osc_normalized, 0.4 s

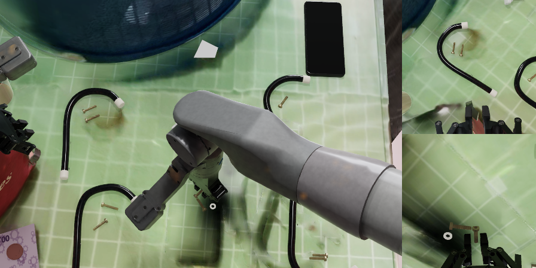R 448 40 12, 0 0 -100, 66 75 0, 11. L 482 326 153, 31 -36 -88, -76 -66 0, 13. Camera 148 25 965, 39 2 -92, 6 -100 0

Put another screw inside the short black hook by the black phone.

[0.002, 0.000, -0.019, -0.007, -0.002, -0.005, 1.00, 0.000, 0.000, 0.000, 0.000, 0.000, 0.000, 0.64]
